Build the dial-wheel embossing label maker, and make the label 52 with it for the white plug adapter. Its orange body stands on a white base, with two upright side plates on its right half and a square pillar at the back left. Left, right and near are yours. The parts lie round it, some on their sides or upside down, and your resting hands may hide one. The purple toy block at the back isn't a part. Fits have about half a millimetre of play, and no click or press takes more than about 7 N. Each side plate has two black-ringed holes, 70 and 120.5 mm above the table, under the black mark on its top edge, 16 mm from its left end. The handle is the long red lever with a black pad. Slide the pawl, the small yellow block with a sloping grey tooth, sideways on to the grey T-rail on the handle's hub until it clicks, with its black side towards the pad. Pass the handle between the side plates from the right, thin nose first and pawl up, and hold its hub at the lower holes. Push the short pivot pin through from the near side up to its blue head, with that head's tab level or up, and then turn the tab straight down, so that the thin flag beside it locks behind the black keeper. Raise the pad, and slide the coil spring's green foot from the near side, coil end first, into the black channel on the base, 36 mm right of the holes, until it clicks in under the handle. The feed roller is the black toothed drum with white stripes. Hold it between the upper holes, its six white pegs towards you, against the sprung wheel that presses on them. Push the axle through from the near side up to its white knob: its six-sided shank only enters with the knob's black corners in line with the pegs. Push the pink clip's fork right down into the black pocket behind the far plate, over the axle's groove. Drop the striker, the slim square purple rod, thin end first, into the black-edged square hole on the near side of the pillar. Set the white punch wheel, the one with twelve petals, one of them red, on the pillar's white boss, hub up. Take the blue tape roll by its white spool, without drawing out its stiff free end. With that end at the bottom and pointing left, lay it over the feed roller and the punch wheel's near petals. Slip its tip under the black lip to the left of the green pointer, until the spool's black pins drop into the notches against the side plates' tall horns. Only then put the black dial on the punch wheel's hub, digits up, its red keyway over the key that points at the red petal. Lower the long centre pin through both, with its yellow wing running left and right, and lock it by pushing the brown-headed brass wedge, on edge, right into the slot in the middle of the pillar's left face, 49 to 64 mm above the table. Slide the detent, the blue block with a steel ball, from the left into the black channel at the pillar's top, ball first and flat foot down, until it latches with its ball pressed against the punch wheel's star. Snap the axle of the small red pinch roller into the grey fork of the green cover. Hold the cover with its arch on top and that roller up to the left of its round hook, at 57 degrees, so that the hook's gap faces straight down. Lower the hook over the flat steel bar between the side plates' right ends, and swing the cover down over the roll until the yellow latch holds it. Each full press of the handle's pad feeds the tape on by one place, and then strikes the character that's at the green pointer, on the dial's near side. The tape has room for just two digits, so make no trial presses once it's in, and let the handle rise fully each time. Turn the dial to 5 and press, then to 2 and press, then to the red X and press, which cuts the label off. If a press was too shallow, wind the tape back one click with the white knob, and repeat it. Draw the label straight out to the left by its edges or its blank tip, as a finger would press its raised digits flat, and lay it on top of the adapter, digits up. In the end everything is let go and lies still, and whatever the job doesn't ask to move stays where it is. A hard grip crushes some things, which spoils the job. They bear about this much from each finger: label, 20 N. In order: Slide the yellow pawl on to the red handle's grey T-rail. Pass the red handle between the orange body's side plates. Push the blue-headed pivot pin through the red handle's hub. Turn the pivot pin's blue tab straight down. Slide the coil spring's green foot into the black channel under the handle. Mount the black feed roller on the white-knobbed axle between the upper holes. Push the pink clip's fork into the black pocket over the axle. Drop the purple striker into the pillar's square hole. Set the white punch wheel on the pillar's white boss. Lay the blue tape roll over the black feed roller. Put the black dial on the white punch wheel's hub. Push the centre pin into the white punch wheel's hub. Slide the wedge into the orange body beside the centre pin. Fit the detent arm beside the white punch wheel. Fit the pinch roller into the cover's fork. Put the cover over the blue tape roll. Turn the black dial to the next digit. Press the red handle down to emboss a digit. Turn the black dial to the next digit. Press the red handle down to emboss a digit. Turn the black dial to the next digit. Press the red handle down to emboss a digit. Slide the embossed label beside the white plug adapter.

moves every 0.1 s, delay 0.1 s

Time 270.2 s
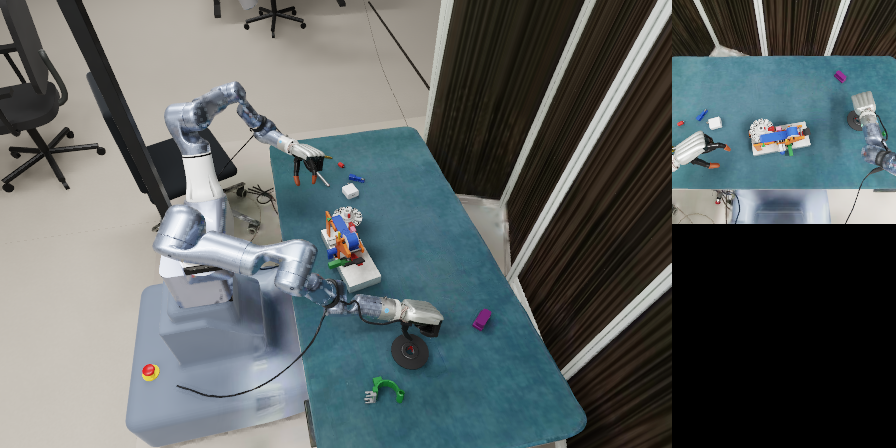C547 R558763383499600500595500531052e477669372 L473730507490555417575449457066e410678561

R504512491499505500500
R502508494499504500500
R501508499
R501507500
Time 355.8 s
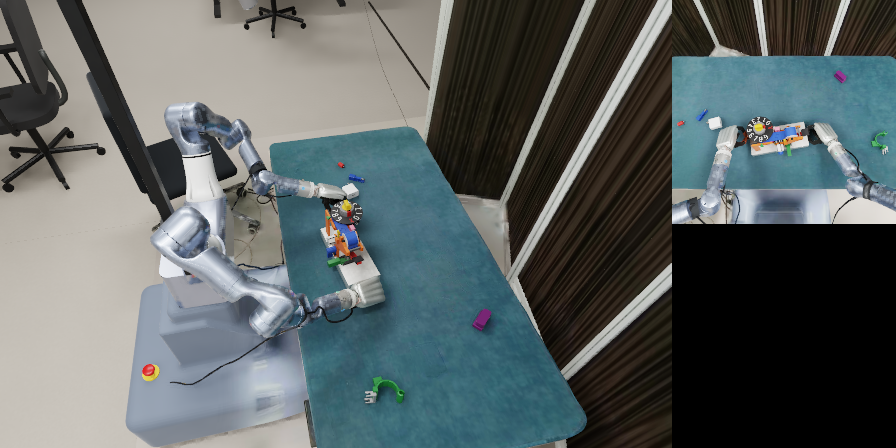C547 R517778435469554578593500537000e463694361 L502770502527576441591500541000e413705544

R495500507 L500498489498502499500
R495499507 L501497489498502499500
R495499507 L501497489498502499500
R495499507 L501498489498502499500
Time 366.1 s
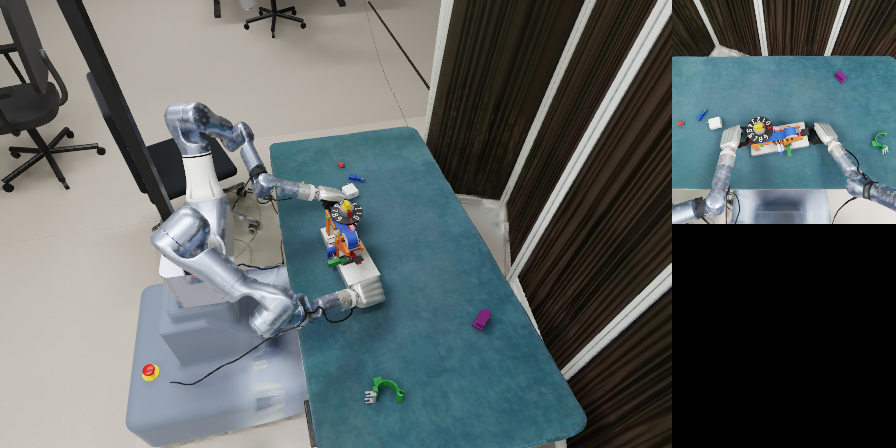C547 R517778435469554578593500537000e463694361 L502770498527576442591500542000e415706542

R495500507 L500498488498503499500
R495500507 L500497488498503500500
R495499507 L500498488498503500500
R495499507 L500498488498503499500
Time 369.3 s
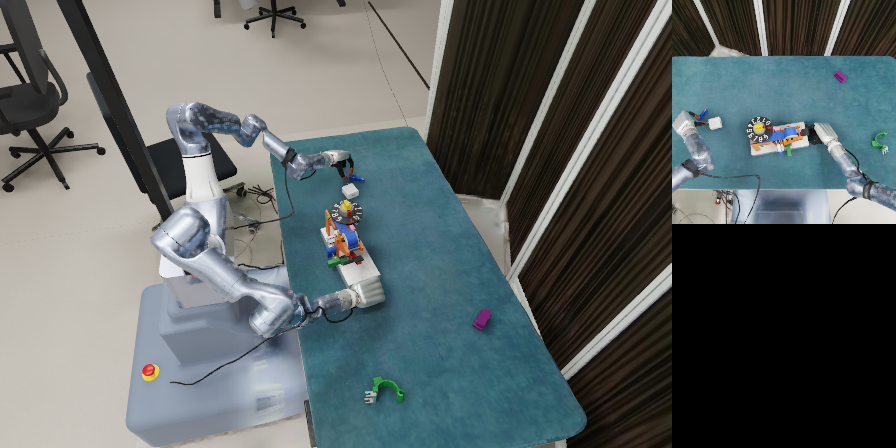C547 R517778435469554578593500537000e463694361 L512771563548585477541502591029e427699541

R495500507 L502502509501497501506
R495500507 L502502509501496500506
R495499507 L502502508500496500505
R495499507 L501502507500497501500
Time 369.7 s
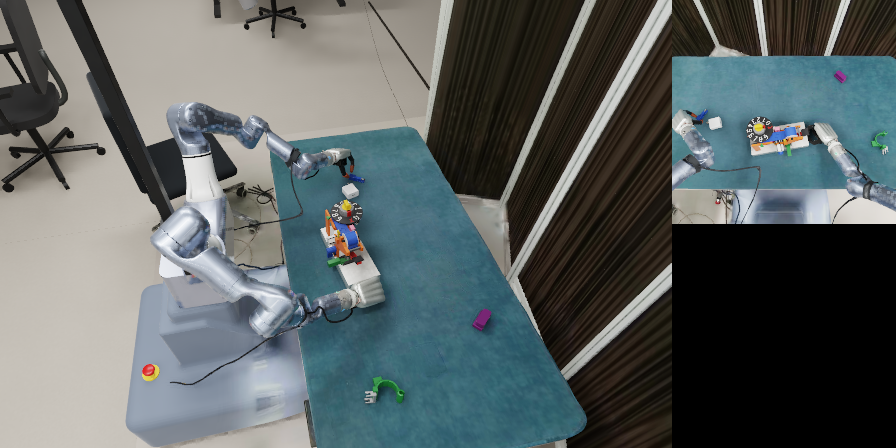C547 R517778435469554578593500537000e463694361 L512772566548585479537501593032e429699539

R495500507 L501501508501497501500
R495500507 L501501508501497501500
R495499507 L501502507500497501500
R495499507 L501501504
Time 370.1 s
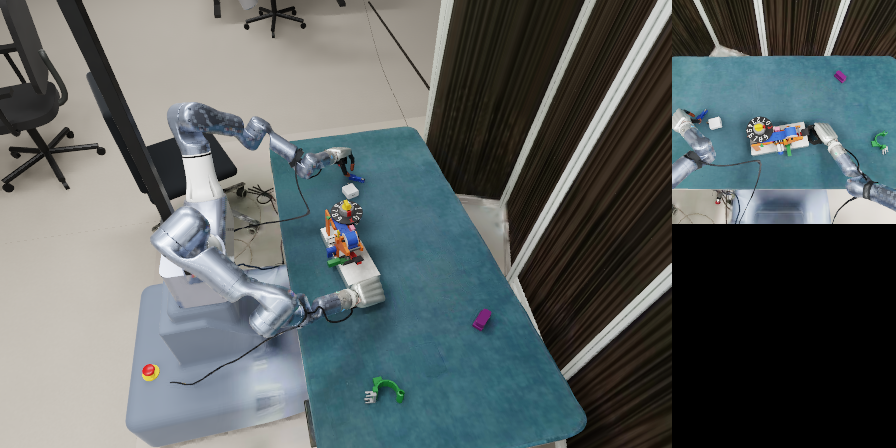C547 R517778435469554578593500537000e463694361 L513773569548586482533501594033e432699537

R495500507
R495500507
R495499507 L499501502
R495499507 L499501502
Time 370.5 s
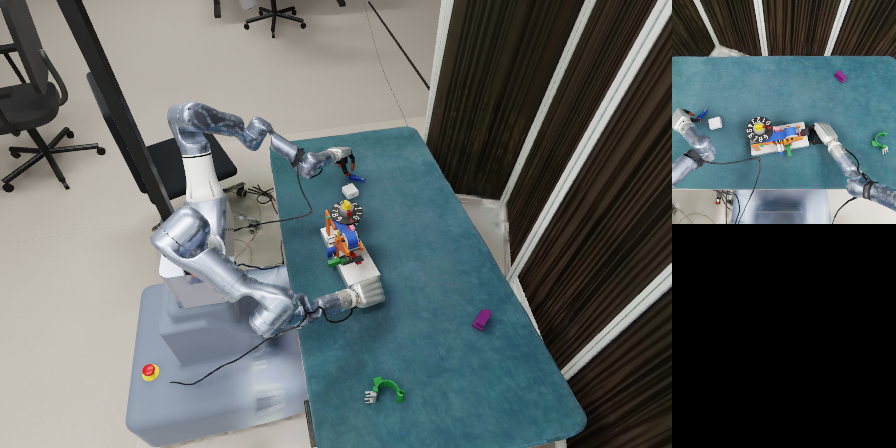C547 R517778435469554578593500537000e463694361 L513773570548586482533501594033e432699537

R495500507
R495500507
R495499507
R495499507 L501506500
R495500507 L503511499
R495500507 L503509497
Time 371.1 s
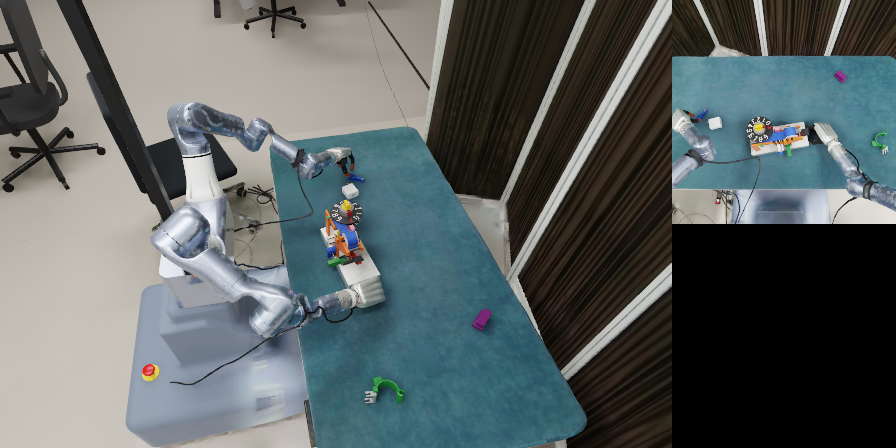C547 R517778435469554578593500537000e463694361 L513775570548586483532502595033e433699535

R495499507 L503507497
R495499507 L502507500
R495500507 L502507499
R495500507 L502506499
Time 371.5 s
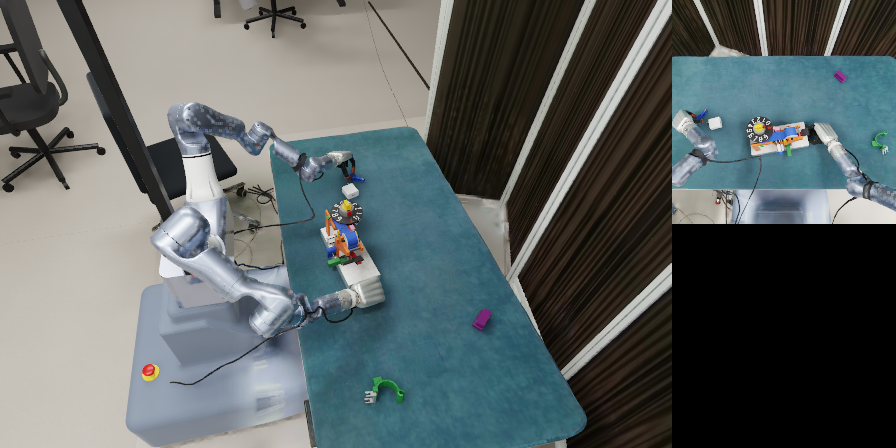C547 R517778435469554578593500537000e463694361 L514778570548586482532502595033e434701532

R495499507 L502506499
R495499507 L502507499
R495500507 L502504499
R495500507 L501501499501500499489
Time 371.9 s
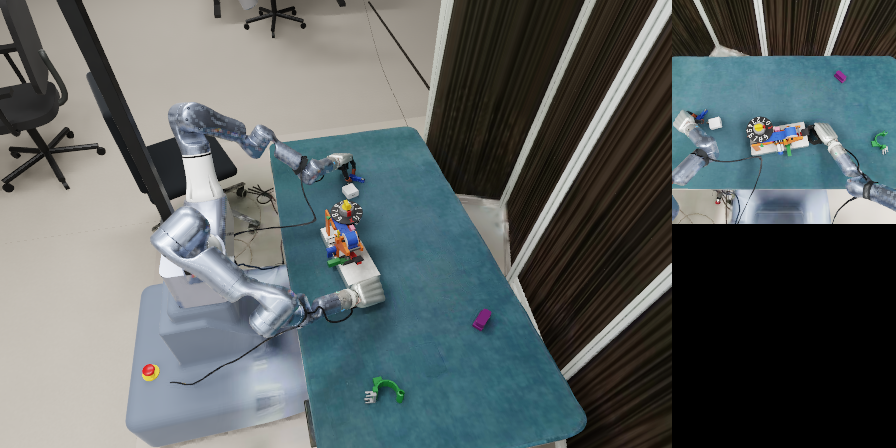C547 R517778435469554578593500537000e463694361 L515780569548586483532501595033e435702530

R495499507 L501501499500500499489
R495499507
R495500507
R495500507
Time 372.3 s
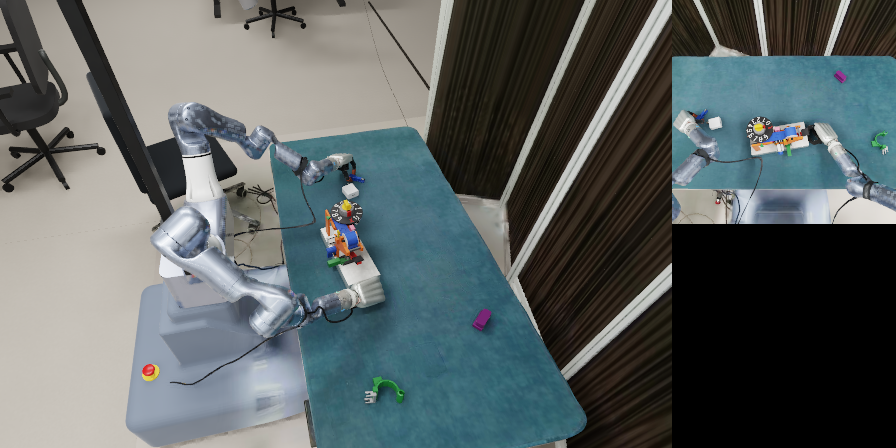C547 R517778435469554578593500537000e463694361 L515781569548586483532501595028e435702529

R495499507
R495499507
R495500507
R495500507
R495499507
R495499507
R495500507 L500500499500500500475
R495500507 L500500499500500500475
R495499507 L499499501501500500488
R495499507 L499499501501500500488
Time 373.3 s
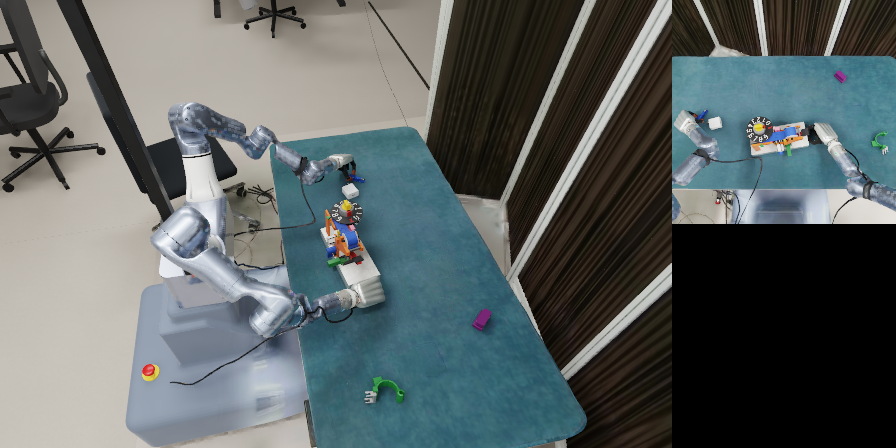C547 R517778435469554578593500537000e463694361 L515781569548586482532501595017e435702529

R495500507 L499499501501500500488
R495500507
R495499507
R495499507
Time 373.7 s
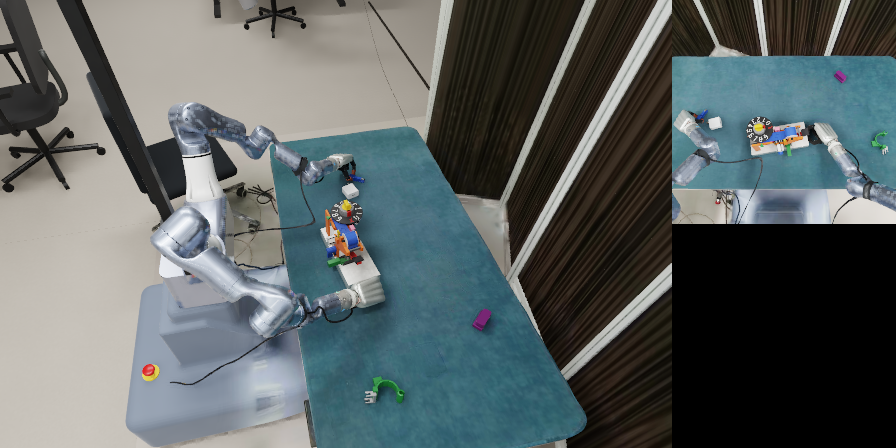C547 R517778435469554578593500537000e463694361 L515780569548586483532500595017e435701530

R495500507
R495500507
R495499507
R495499507
R495500507
R495500507 L498487499500498501490
R495499507 L495473499500497501490
R495499507 L483479498500490500490
R495500507 L469494495501483500490
R495500507 L477502492500488501490
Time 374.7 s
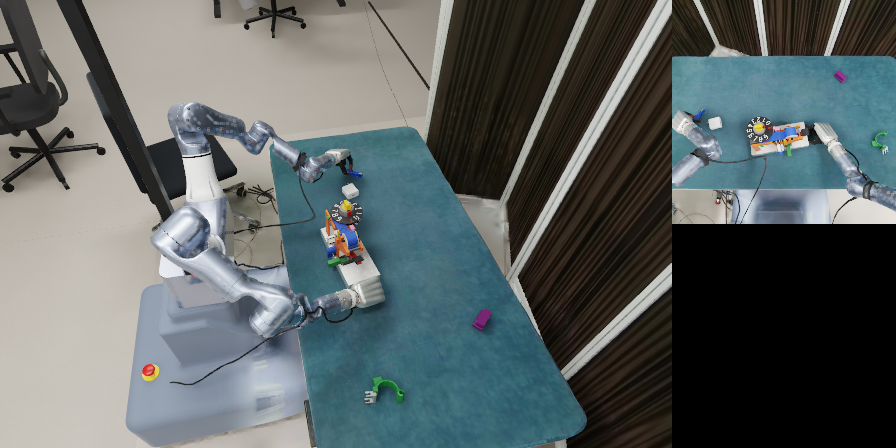C547 R517778435469554578593500537000e463694361 L508774567550586490520500598017e435701532

R495499507 L479502490500489501490
R495499507 L472502489501484501490
R495500507 L478503490501489502490
R495500507 L479501491500489501490
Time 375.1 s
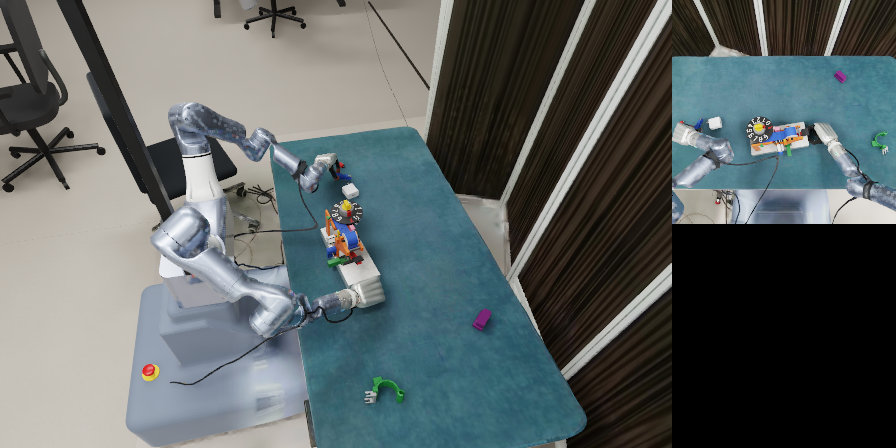C547 R517778435469554578593500537000e463694361 L500775564549587498504500600017e436703527

R495499507 L471501491501484500490
R495499507 L476503491500488501490e506499490
R495500507 L476501492500489501490e505497495
R495500507 L470498493500486500490
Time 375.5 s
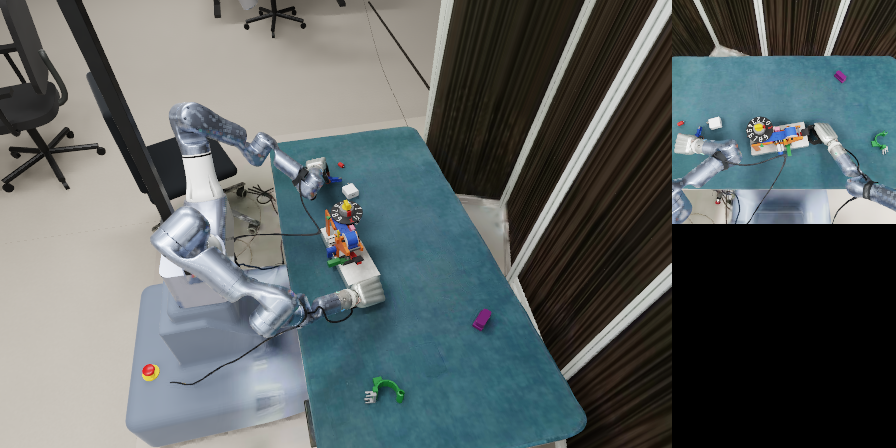C547 R517778435469554578593500537000e463694361 L490775560549587507486499599017e437704523

R495499507 L474499492500489501490
R495499507 L474499493500489500490
R495500507 L468498494500485499490
R495500507 L470499494499487500490
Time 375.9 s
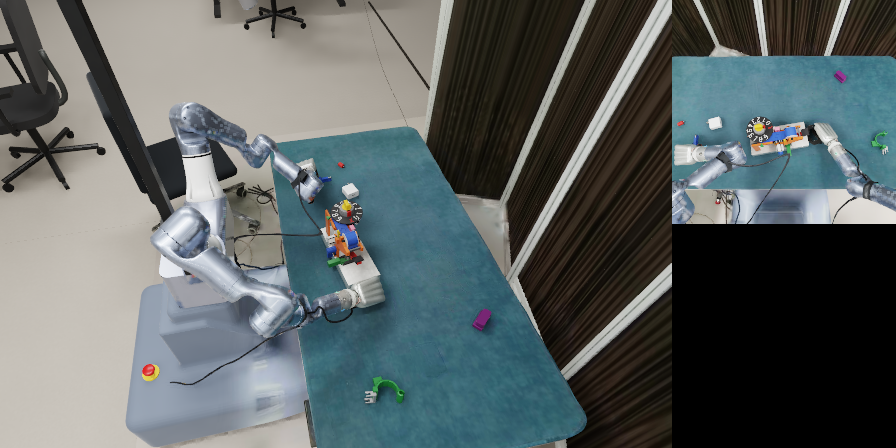C547 R517778435469554578593500537000e463694361 L477774557547586518466499594017e437705522

R495499507 L471498494499488500490e499499505
R495499507 L468497495499487499490e498498507
R495500507 L469497496499488501490
R495500507 L475500497500490501490
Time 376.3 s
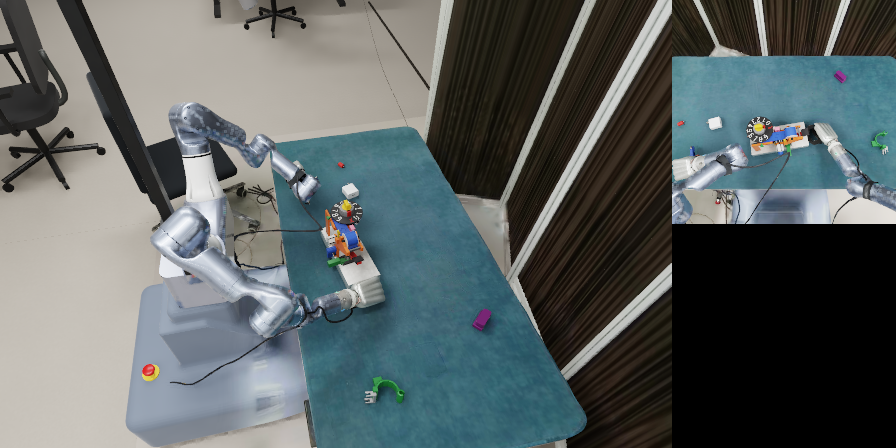C547 R517778435469554578593500537000e463694361 L465773555544586525450500587017e435706523

R495499507 L480504497500491500490
R495499507 L483505496499493500490
R495500507 L486504497499494500490e501496505
R495500507 L492503498500497500490e505493505
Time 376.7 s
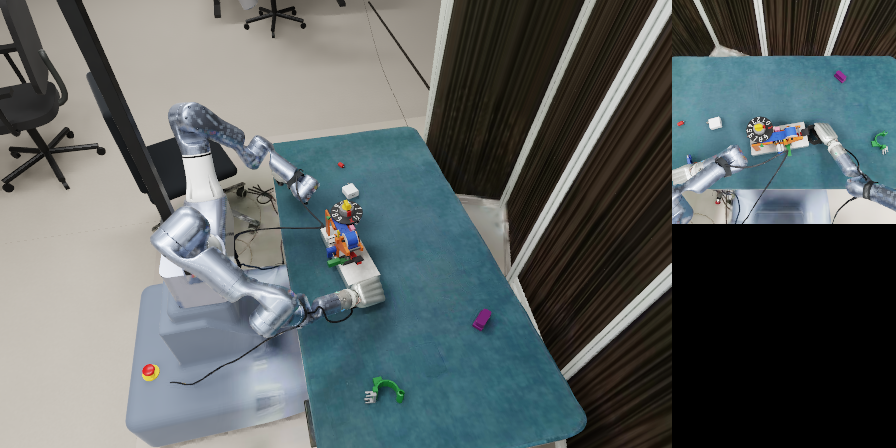C547 R517778435469554578593500537000e463694361 L458774554542586530441501581017e434707523

R495499507 L498504500
R495499507 L500507500
R495500507 L500508500
R495500507 L501508499
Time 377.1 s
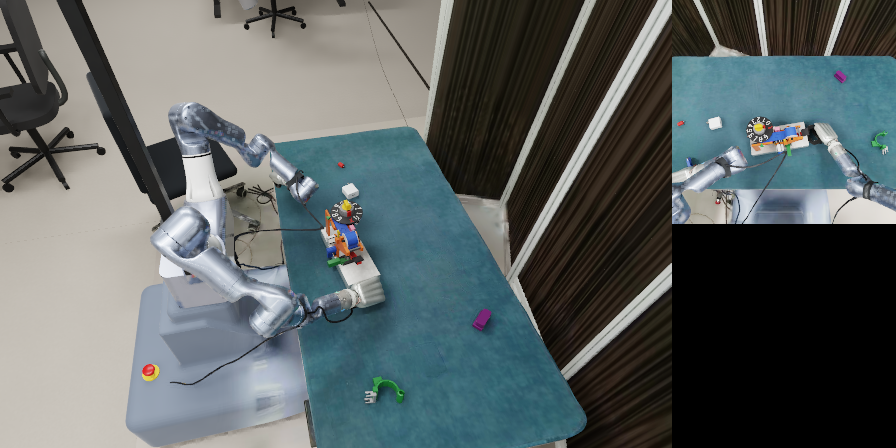C547 R517778435469554578593500537000e463694361 L456777554541586530440500580017e435706523

R495499507 L501507499e507494499
R495499507 L501506499e508492499
R495500507 L501503500
R495500507
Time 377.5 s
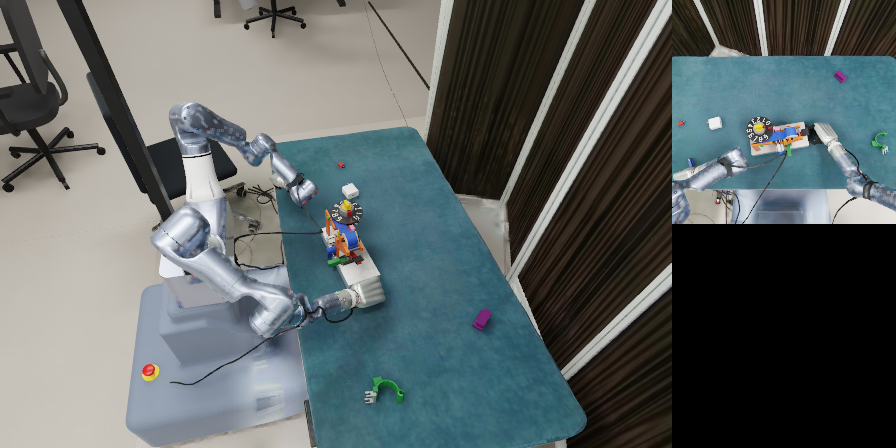C547 R517778435469554578593500537000e463694361 L456779554541586530440500580017e437705522

R495499507
R495499507
R495500507
R495500507
R495499507
R495499507
R495500507 L500502500
R495500507 L500503500
R495499507 L500504499
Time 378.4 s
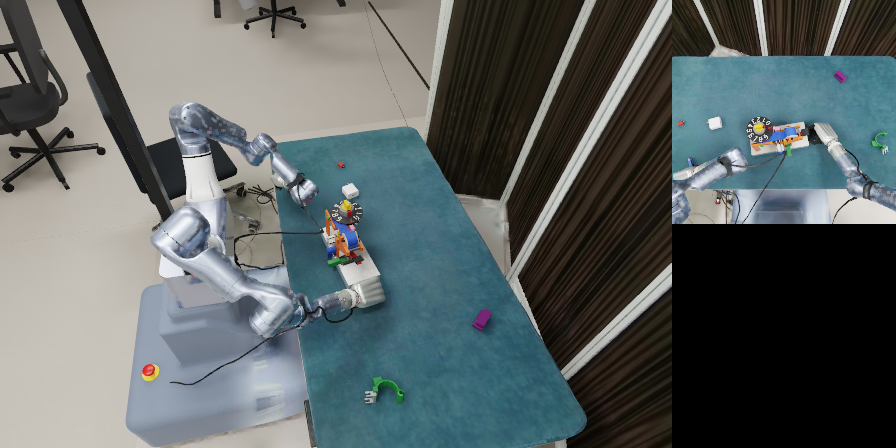C547 R517778435469554578593500537000e463694361 L456780554541586530440501580017e437704522

R495499507 L500504499
R495500507 L500504499e506494499
R495500507 L500503499e507493499
R495499507
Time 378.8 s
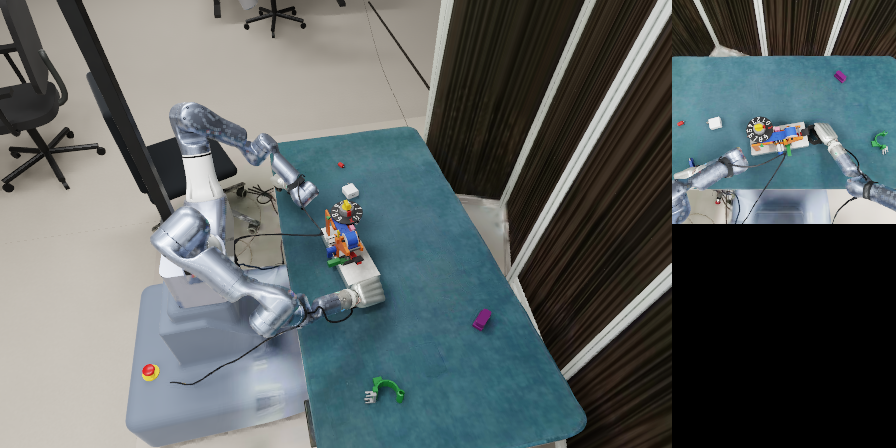C547 R517778435469554578593500537000e463694361 L456781554541586531440500580017e438704521

R495499507
R495500507 L500500500
R495500507
R495499507
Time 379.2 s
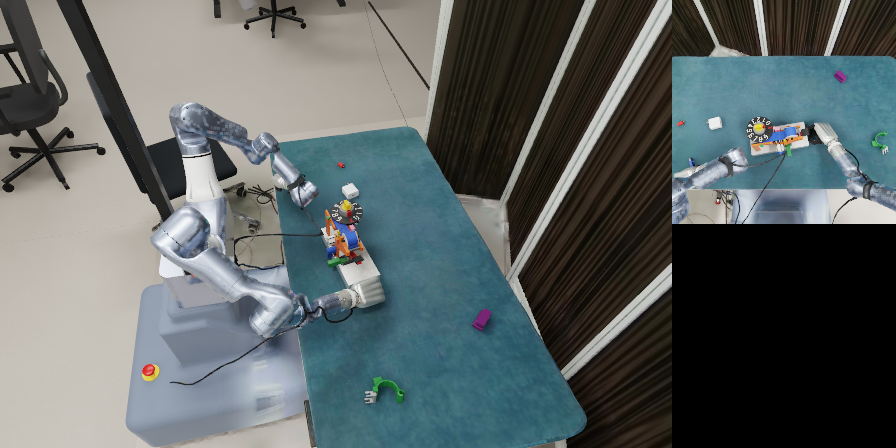C547 R517778435469554578593500537000e463694361 L457781554542586530440501580017e439703521

R495499507
R495500507
R495500507 L499500500500500500514
R495499507 L500500500500500500513
R495499507 L500500500500500500509
R495500507
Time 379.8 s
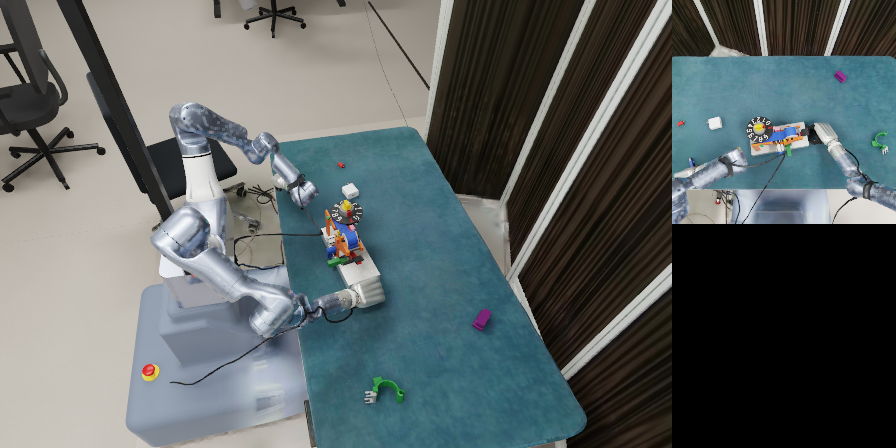C547 R517778435469554578593500537000e463694361 L456781554541586530440501580019e439703522

R495500507
R495499507
R495499507 L500499500501500500515
R495500507 L500498500501500500515
R495500507 L500499500500500500508
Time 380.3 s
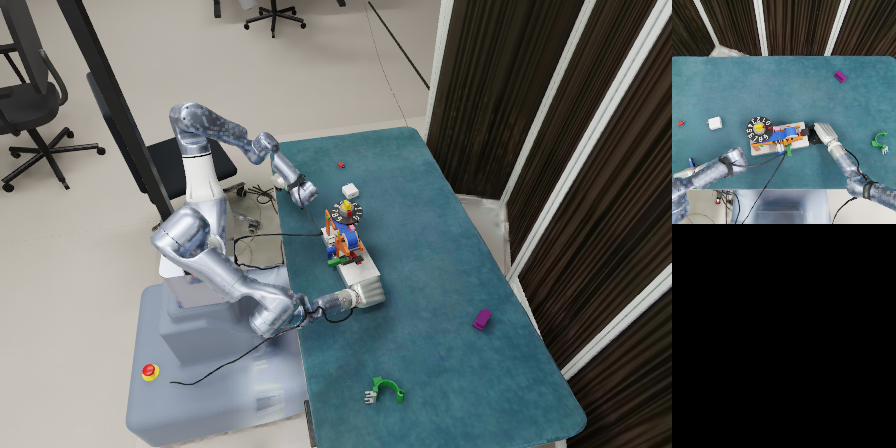C547 R517778435469554578593500537000e463694361 L456781554541586531440500580030e439703522

R495499507
R495499507
R495500507
R495500507
R495499507
R495499507
R495500507
R495500507 L497486498
R495499507 L495473496500501500500
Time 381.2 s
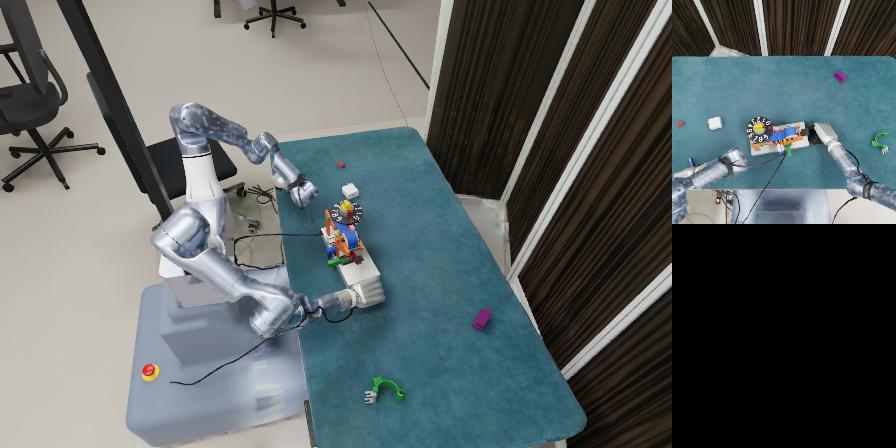C547 R517778435469554578593500537000e463694361 L456780554542586530441501580030e439702522

R495499507 L504472509504506501500
R495500507 L515479521507510501500
R495500507 L518485521506510499500e509483507
R495499507 L521488521506511499500e510482506
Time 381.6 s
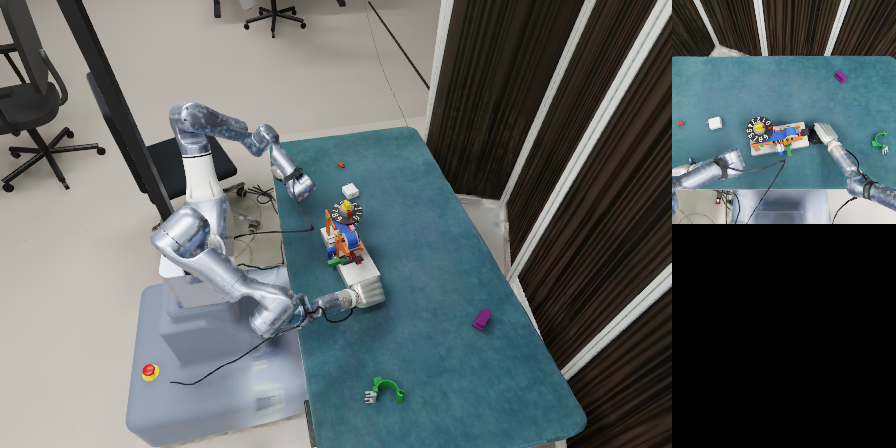C547 R517778435469554578593500537000e463694361 L460770559545584531449495586030e439698528

R495499507 L522489523506512500500
R495500507 L522489523506511499500
R495500507 L523489523506511500500
R495499507 L524489524507512500500
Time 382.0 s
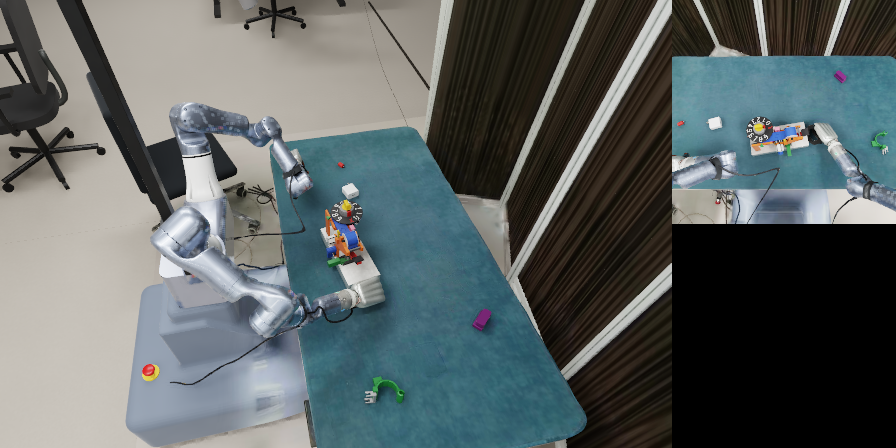C547 R517778435469554578593500537000e463694361 L468766567549582530462489592030e441693531

R495499507 L523489523507512499500
R495500507 L522489523507512499500
R495500507 L523489524507513500500
R495499507 L519491520506511500500
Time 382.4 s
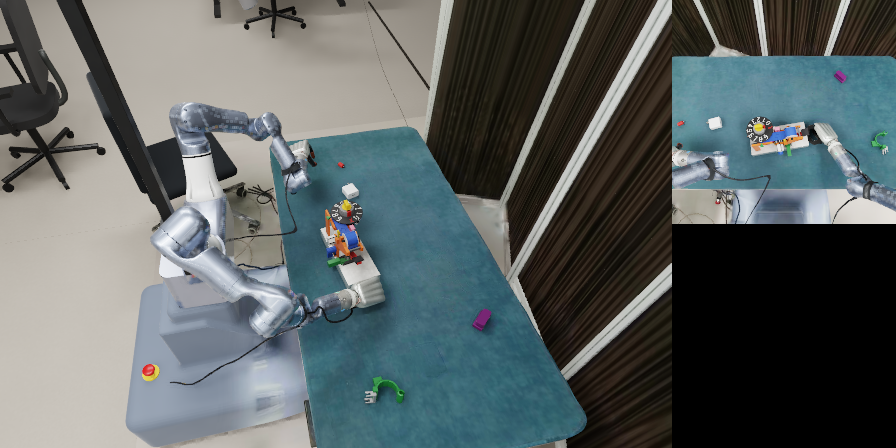C547 R517778435469554578593500537000e463694361 L477761577555578529478480596030e441691533

R495499507 L519491519508512501500
R495500507 L520491519509514502500e500498502
R495500507 L515493514507510501500
R495499507 L512494511508509501500
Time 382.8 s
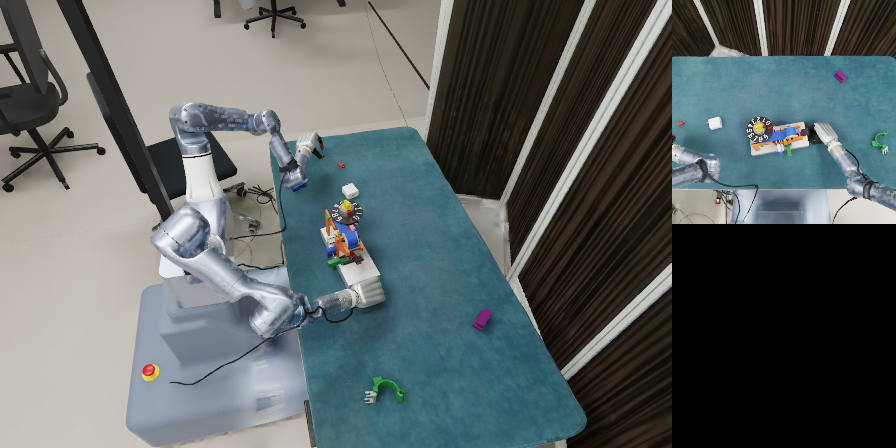C547 R517778435469554578593500537000e463694361 L485757585559576528496468595030e440690536

R495499507 L513494510510511502500
R495500507 L509496507507509502500
R495500507 L507498505508510503500
R495499507 L508497505512512504500
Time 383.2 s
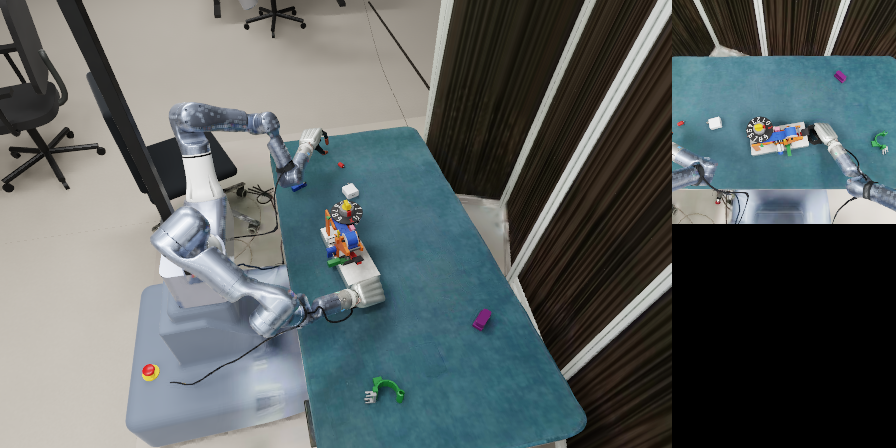C547 R517778435469554578593500537000e463694361 L490755589560574529511457590030e439691535

R495499507 L505499502508508502500
R495500507 L503500499508508503500
R495500507 L504498500512511504500
R495499507 L504498500514513505500
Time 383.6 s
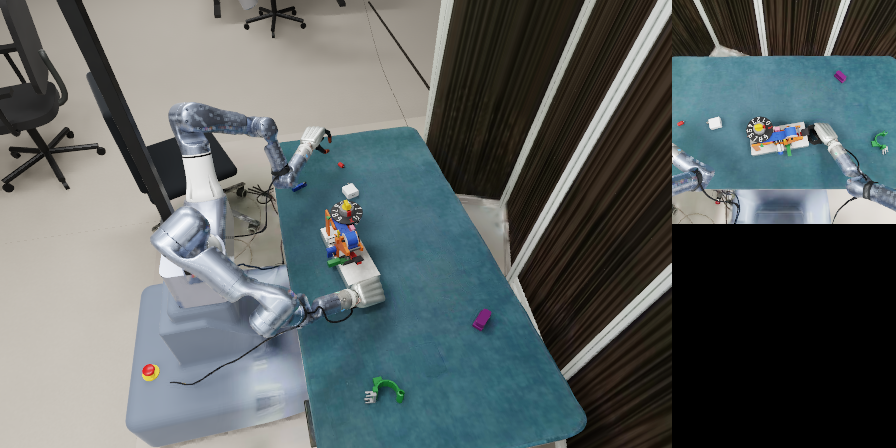C547 R517778435469554578593500537000e463694361 L492754590561573531525445580030e437696534

R495499507 L504498500514513505500
R495500507 L504498499514513505500
R495500507 L504498498514513505500
R495499507 L504498497513513506500
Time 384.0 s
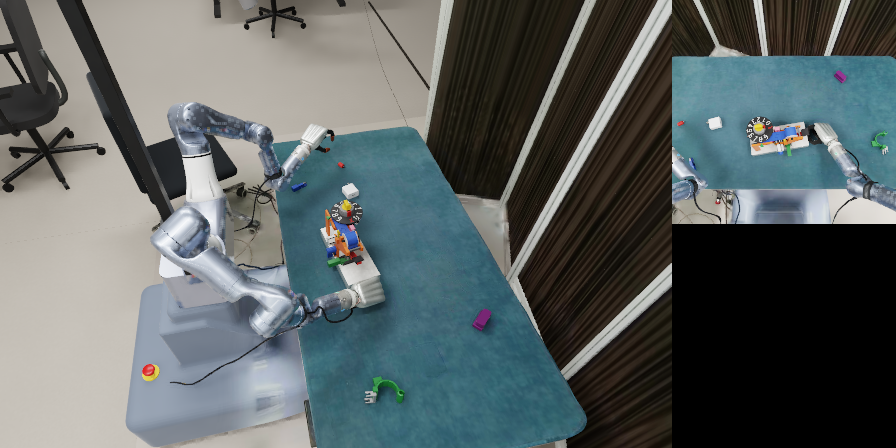C547 R517778435469554578593500537000e463694361 L493753590562570535542433561030e433701534

R495499507 L503497496513514507500
R495500507 L502498497508508504500
R495500507 L500500498502502501500
R495499507 L501501498
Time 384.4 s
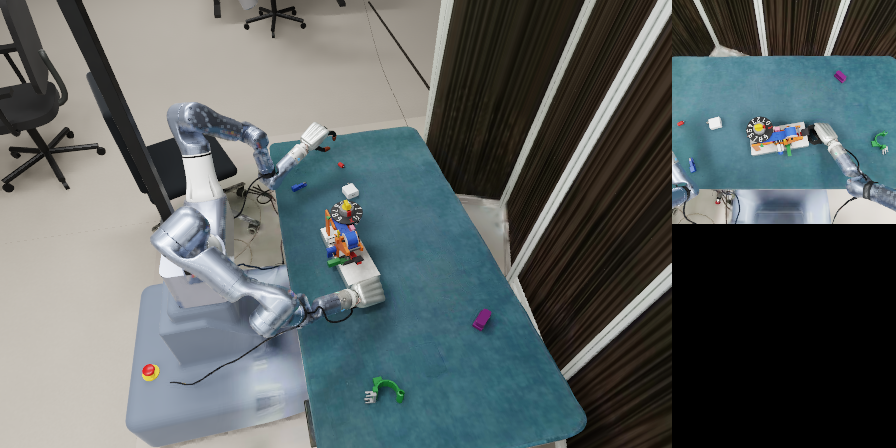C547 R517778435469554578593500537000e463694361 L494752589562570536552429548031e430703534

R495499507 L501500498
R495500507 L501499499
R495500507
R495499507
R495499507
R495500507
R495500507
R495499507 L496502496498497498500
R495499507 L492504492495494497500
R495500507 L488508487492490496500
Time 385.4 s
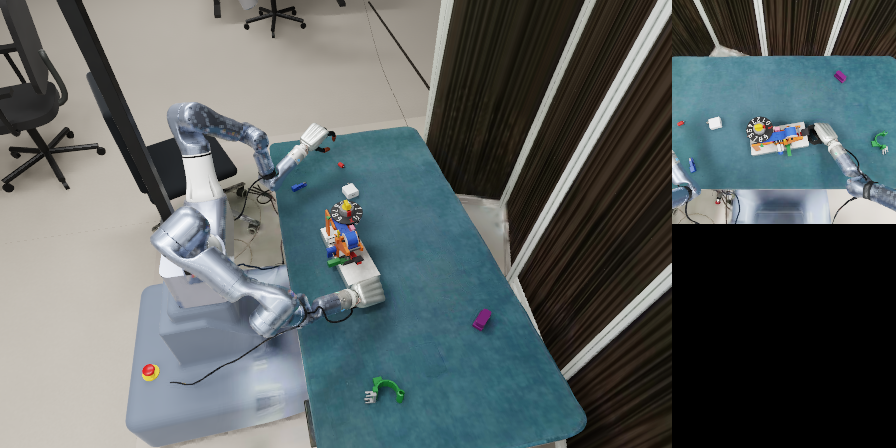C547 R517778435469554578593500537000e463694361 L493753588562570536550430551031e430704533

R495500507 L485507486491487495500
R495499507 L483509484490486494500
R495499507 L483509484489485494500
R495500507 L482510483489485494500
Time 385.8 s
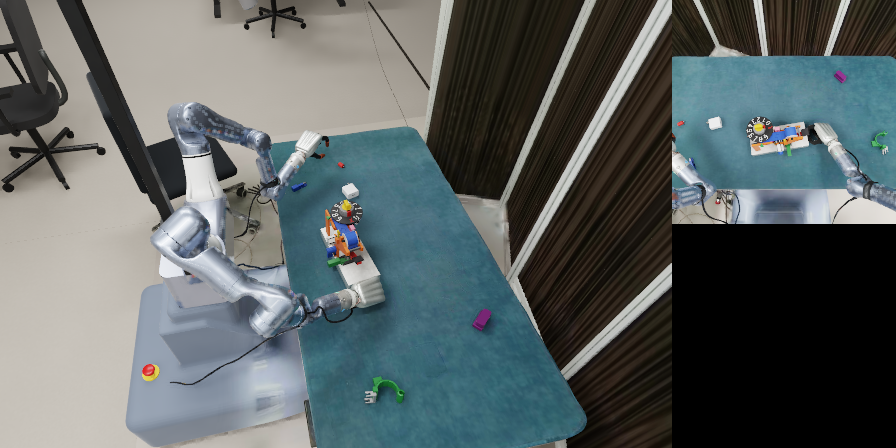C547 R517778435469554578593500537000e463694361 L487756582561570538534434568031e433704529

R495500507 L483509484489485494500
R495499507 L482510484489485494500
R495499507 L482509483489485494500
R495500507 L482510483489485494500
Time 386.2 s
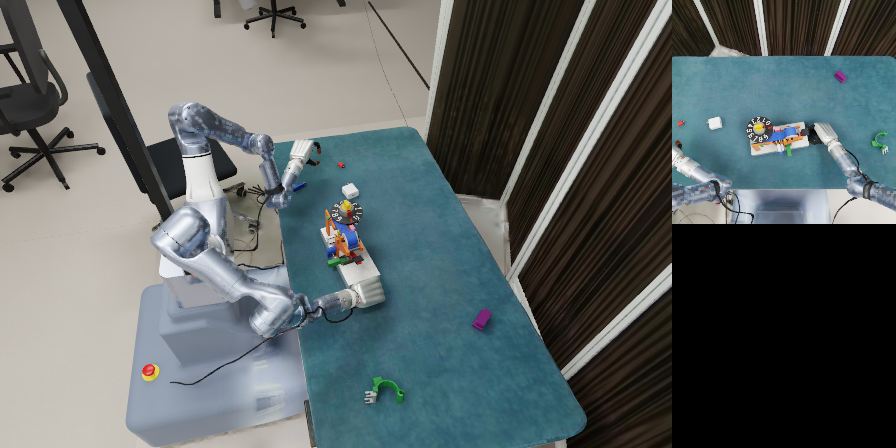C547 R517778435469554578593500537000e463694361 L479760575559571540509446584031e436704524

R495500507 L482510483489485494500
R495499507 L482510483489485495500
R495499507 L482510483489485495500
R495500507 L482510483489485494500
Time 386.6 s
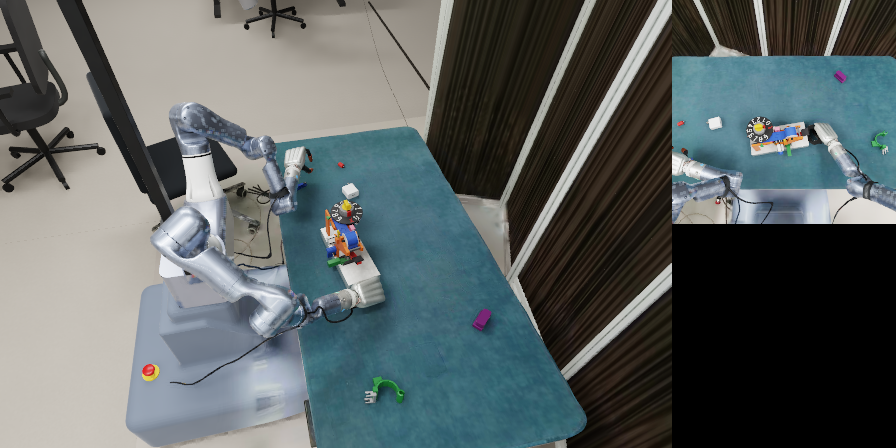C547 R517778435469554578593500537000e463694361 L472763569557572541489458590031e437704522

R495500507 L482510483489485494500
R495499507 L482510483489486495500
R495499507 L482510483489486495500
R495500507 L481509484489485495500e508491501
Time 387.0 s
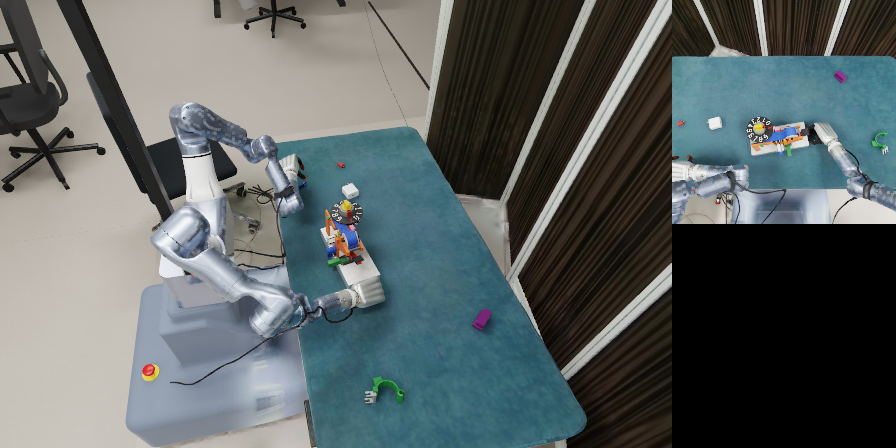C547 R517778435469554578593500537000e463694361 L465767562555573541467475591031e438704521

R495500507 L483508486490486495500e509489502
R495499507 L489506491494492498500
R495499507 L491505492495493498500
R495500507 L491505492494493497500
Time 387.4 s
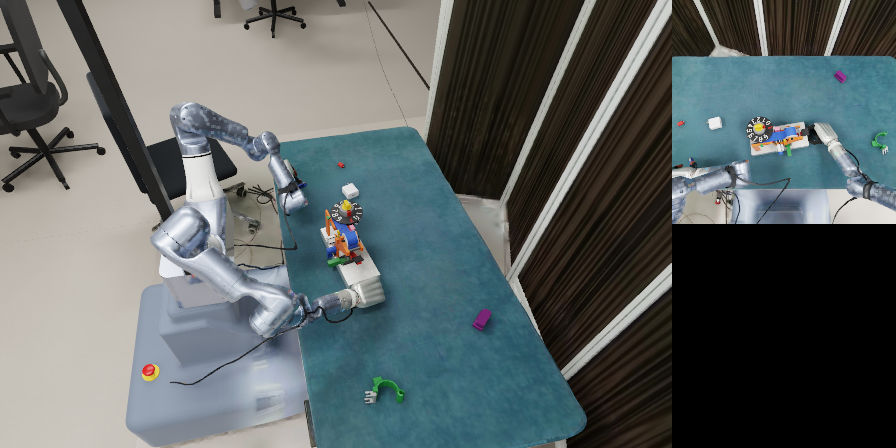C547 R517778435469554578593500537000e463694361 L460770557553574541451487586031e440701521

R495500507 L491505493495493498500e506491503
R495499507 L492504495496494498500e508490501
R495499507 L496503496497497499500
R495500507 L496502497497497499500
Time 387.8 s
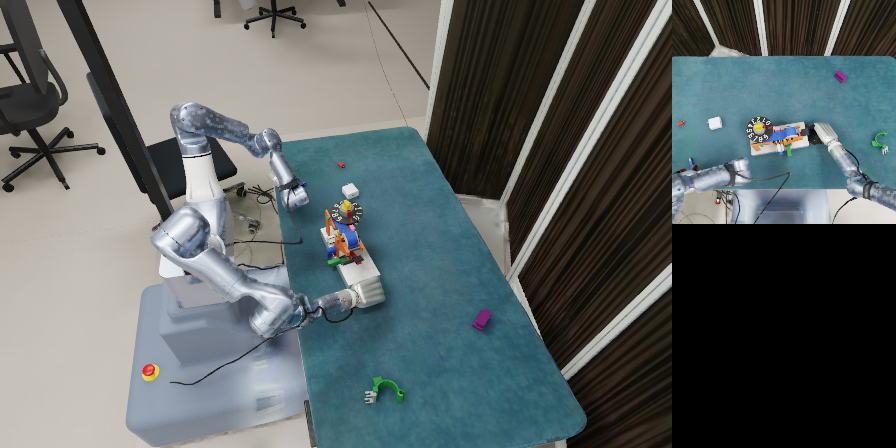C547 R517778435469554578593500537000e463694361 L456772554552575541443495582031e442699522

R495500507 L495503496497496499500
R495499507 L494504495497495499500e506492501
R495499507 L494503495497496498500e507490500
R495500507 L497502497498498499500
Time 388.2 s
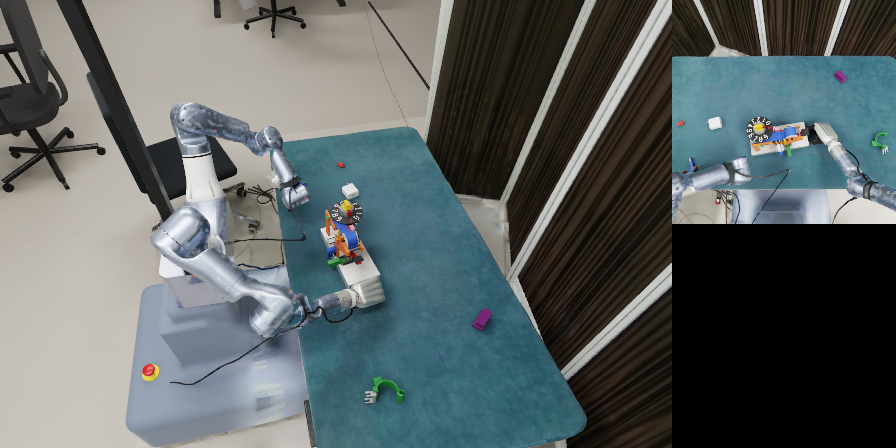C547 R517778435469554578593500537000e463694361 L455772552552575541439499579031e443697523

R495500507
R495499507
R495499507
R495500507
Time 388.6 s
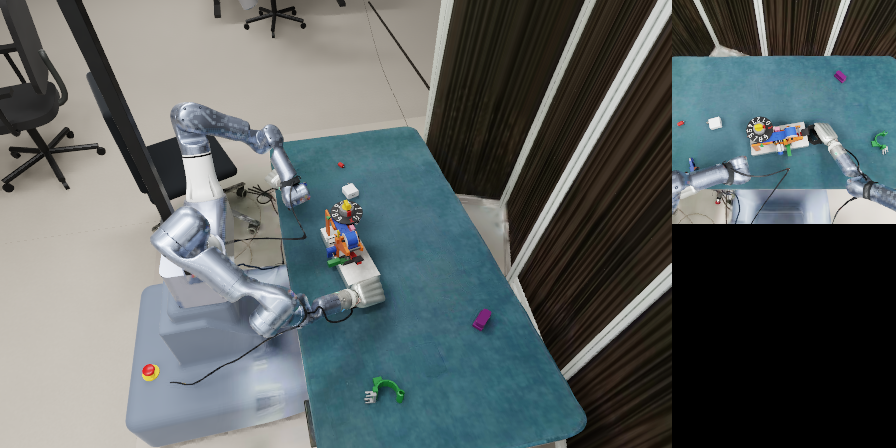C547 R517778435469554578593500537000e463694361 L454773552551575541438500578031e443696523

R495500507
R495499507
R495499507
R495500507 L502506501
R495500507 L503510502
R495499507 L504511502
R495499507 L503508502
R495500507 L502506501e504498494
